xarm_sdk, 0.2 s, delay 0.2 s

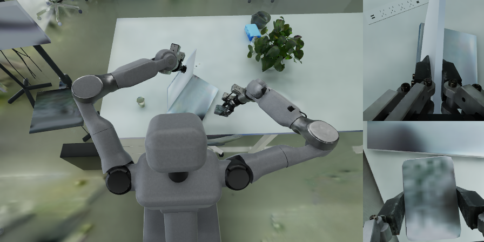R 450 -278 128, 13 40 -90, 95 -31 0, 60. L 636 -48 294, 52 -29 -80, -43 -90 5, 9. Camera -164 -6 1192, 46 -2 -89, -4 -100 0
right.set_servo_cartesian([449.8, -277.8, 128.0, 179.9, -25.2, 71.8])
right.set_gripper_position(579)
left.set_servo_cartesian([635.7, -47.8, 293.5, 176.4, -36.5, -23.5])
left.set_gripper_position(90)

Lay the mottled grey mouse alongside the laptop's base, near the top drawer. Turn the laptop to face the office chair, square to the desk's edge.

right.set_servo_cartesian([449.6, -277.9, 127.7, 180.0, -25.2, 71.8])
right.set_gripper_position(178)
left.set_servo_cartesian([637.7, -54.2, 298.8, 176.0, -36.5, -27.7])
left.set_gripper_position(0)
